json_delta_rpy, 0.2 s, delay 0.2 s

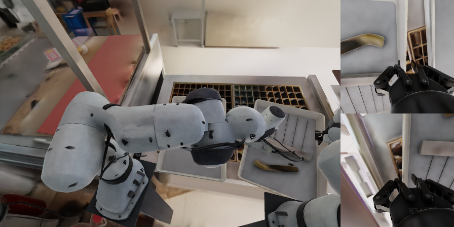R 501 -598 68, -3 -12 -99, 15 98 -12, 42. L 412 -195 66, 3 15 -99, 16 97 15, 43. Camera -118 -8 1012, 55 28 -79, 29 -95 -13

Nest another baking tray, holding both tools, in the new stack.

{"right": {"position": {"x": -0.2, "y": 0.2, "z": -4.8}}, "left": {"position": {"x": -0.8, "y": -0.7, "z": -4.6}, "grip": 0.48}}
